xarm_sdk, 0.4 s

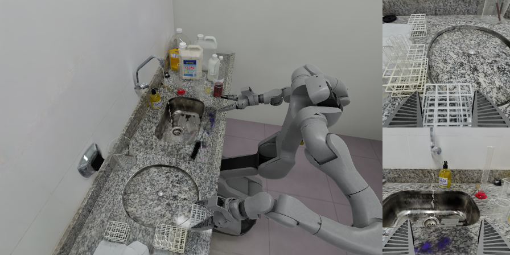R 366 -271 272, 93 -4 -35, -3 -100 2, 119. L 395 445 243, 71 2 -71, 2 -100 0, 96. Camera 360 724 1153, 13 -64 -75, -98 -20 0
right.set_servo_cartesian([365.8, -270.5, 272.2, 176.8, -69.3, 1.3])
right.set_gripper_position(843)
left.set_servo_cartesian([394.9, 444.5, 242.6, -179.7, -45.0, 0.9])
left.set_gripper_position(683)

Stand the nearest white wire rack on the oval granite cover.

right.set_gripper_position(842)
left.set_servo_cartesian([406.6, 420.9, 242.6, -179.8, -45.2, -3.1])
left.set_gripper_position(653)
